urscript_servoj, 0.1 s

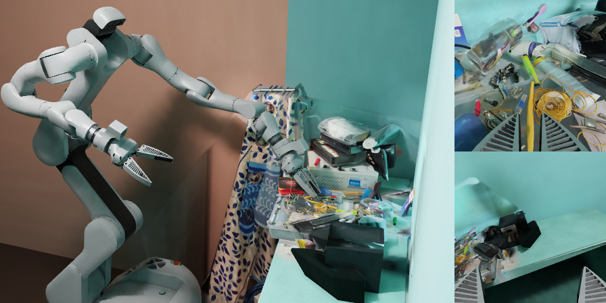R joints -123 15 13 -167 19 -30 11, 344 -265 301, 92 1 -38, -10 -96 -28, 119. L joints 8 24 39 -62 -46 43 6, 775 173 106, 68 -18 -71, -25 -97 1, 25. Camera 1074 -1599 916, -33 88 -34, 94 35 0
servoj([-2.1470, 0.2666, 0.2222, -2.9173, 0.3354, -0.5150, 0.1963]) # right
rq_move(3) # right
servoj([0.1438, 0.4231, 0.6892, -1.0851, -0.7942, 0.7436, 0.0984]) # left
rq_move(202) # left

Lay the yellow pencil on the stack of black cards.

servoj([0.1390, 0.4148, 0.7006, -1.0561, -0.7832, 0.7255, 0.0838]) # left
